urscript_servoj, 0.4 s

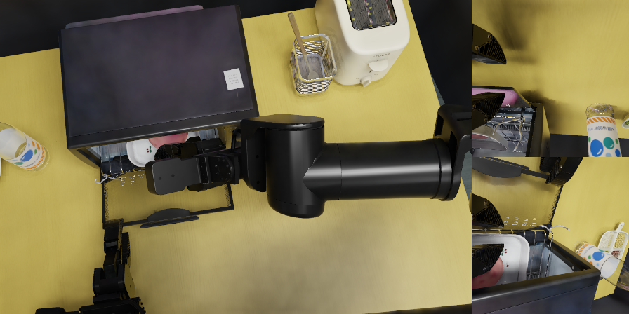R joints -47 -19 85 -100 -17 47 9, 380 152 134, 29 58 -76, 94 -4 33, 21. L joints 40 25 -14 -107 109 -18 1, 283 268 57, 82 -2 -58, 58 -2 82, 37. Camera 162 57 977, 24 -5 -97, -19 -98 0
servoj([-0.8177, -0.3320, 1.4798, -1.7440, -0.3046, 0.8248, 0.1548]) # right
rq_move(204) # right
servoj([0.6907, 0.4311, -0.2361, -1.8590, 1.9106, -0.3080, 0.0209]) # left
rq_move(166) # left

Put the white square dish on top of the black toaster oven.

servoj([-0.7963, -0.3033, 1.4964, -1.6209, -0.2801, 0.7296, 0.1550]) # right
rq_move(207) # right
rq_move(169) # left
